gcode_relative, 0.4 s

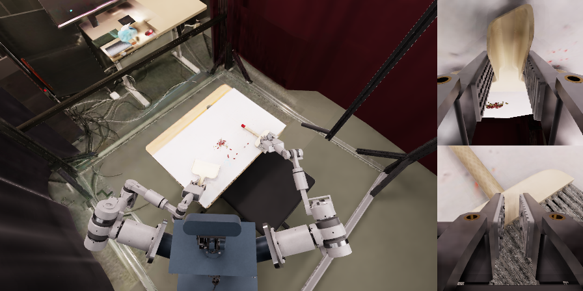R 660 -282 42, 70 23 -68, 30 -95 -1, 13. L 346 117 28, 64 -16 -75, 24 97 0, 25. Camera -102 -26 1373, 46 3 -89, 3 -100 -1

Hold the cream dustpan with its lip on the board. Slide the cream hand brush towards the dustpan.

T1 G91 G1 X-5.9 Y-2.6 Z4.9 A-0.7 B0.9 C0.9 S24.9
T2 G91 G1 X-0.2 Y0.2 Z-0.3 A0.0 B0.0 C0.0 S0.0
